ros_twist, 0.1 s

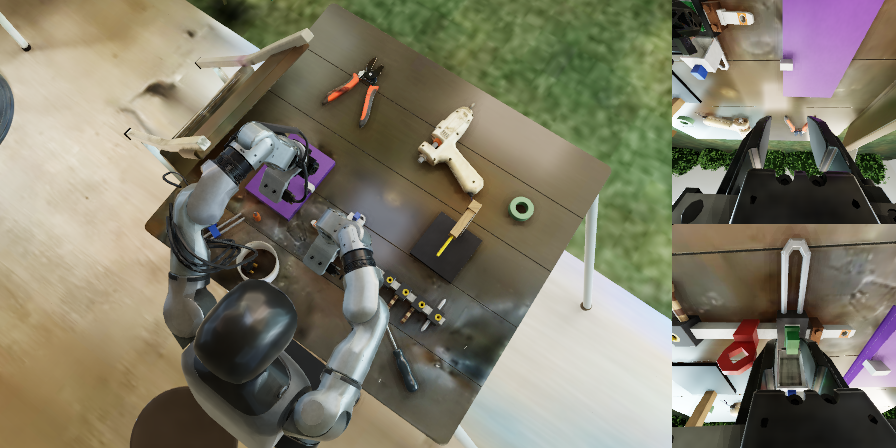R 314 49 39, 13 -1 -99, 2 100 -1, 24. L 375 189 149, 36 1 -93, -2 100 0, 41. Camera 51 -151 1237, 23 19 -96, 61 -79 -1

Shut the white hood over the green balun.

right_twist: {linear: {x: -0.007, y: 0.008, z: 0.025}, angular: {x: 0.02, y: 0.01, z: 0.00}}
right_gripper: {position: 0.024}
left_twist: {linear: {x: 0.000, y: 0.000, z: 0.000}, angular: {x: 0.00, y: 0.00, z: 0.00}}
left_gripper: {position: 0.040}
